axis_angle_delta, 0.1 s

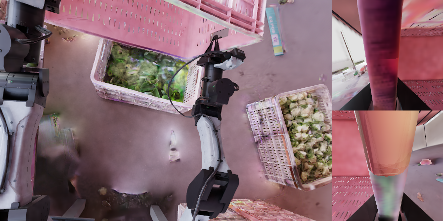R 684 -207 282, 98 4 18, 10 -95 -31, 15. L 618 241 510, 93 -2 36, 10 -95 -30, 15. Camera 302 32 850, 21 -17 -96, 13 -97 20

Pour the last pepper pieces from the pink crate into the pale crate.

right position: -3.5 -0.3 3.0; rotation: -0.20 0.82 0.54 10.0; gripper: 0.0
left position: -3.8 -0.1 2.7; rotation: -0.25 0.87 0.43 9.6; gripper: 0.0
